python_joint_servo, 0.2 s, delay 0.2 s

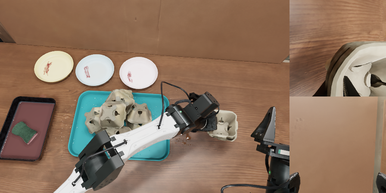R joints -40 36 33 31 -29 11, 243 -348 452, 90 -13 41, -17 -98 6, 85. L joints -54 141 123 -30 11 -57, 350 -285 119, 23 -65 -72, -10 -75 65, 13. Camera 51 -42 847, 47 2 -88, 7 -100 2
right.servo_j([-0.704, 0.629, 0.570, 0.545, -0.509, 0.197])
right.gripper.move(0.085)
left.servo_j([-0.941, 2.458, 2.150, -0.520, 0.185, -1.003])
left.gripper.move(0.013)

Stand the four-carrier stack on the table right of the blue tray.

right.gripper.move(0.086)
left.servo_j([-0.948, 2.477, 2.125, -0.491, 0.159, -1.013])
left.gripper.move(0.007)
